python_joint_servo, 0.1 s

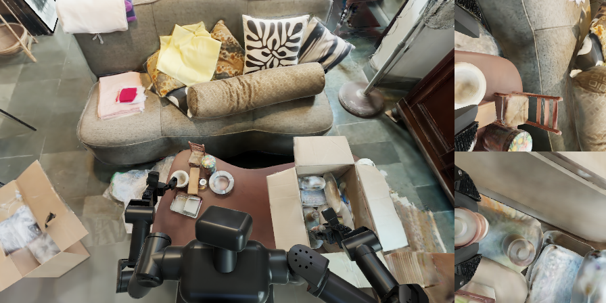R joints -82 -123 115 -132 -53 36 15, 191 -458 211, 31 16 -94, 46 -89 0, 42. L joints 16 24 15 -123 20 50 -12, 461 349 215, 80 -11 -59, -16 -99 -3, 82. Camera -32 -10 1491, 45 2 -89, 3 -100 0
right.servo_j([-1.432, -2.148, 2.011, -2.303, -0.930, 0.631, 0.270])
right.gripper.move(0.042)
left.servo_j([0.271, 0.422, 0.262, -2.149, 0.352, 0.880, -0.211])
left.gripper.move(0.082)

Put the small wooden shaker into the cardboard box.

right.servo_j([-1.443, -2.110, 2.076, -2.258, -0.920, 0.589, 0.241])
right.gripper.move(0.026)
